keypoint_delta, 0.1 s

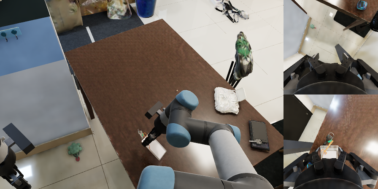R 32 889 451, -44 89 -6, 53 32 78, 63. L -355 666 214, -2 100 -2, 77 0 -64, 85. Camera 967, 0 79 61, 100 0 0

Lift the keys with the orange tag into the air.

R519492503491488526441470465 L500500500
